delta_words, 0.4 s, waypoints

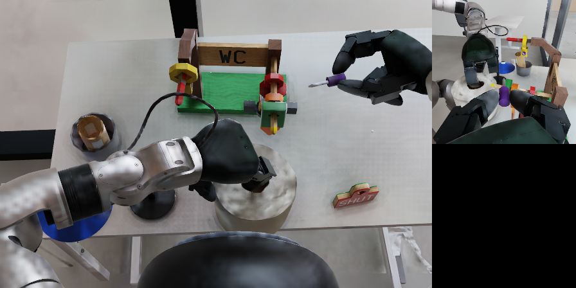R 154 564 386, -94 25 -22, -23 1 97, 12, tips -13 77 129, -13 98 127, -50 44 61. L 1 661 265, 2 97 -25, 97 4 23, 39, tips 29 62 122, 32 109 128, 53 42 46. Camera 766, -3 89 46, 100 3 0

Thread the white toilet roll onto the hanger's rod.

R right 0 close 12t500500500i500500500m500500500 L left 40 up 32 near 19 ccw 1 close 39i500500500
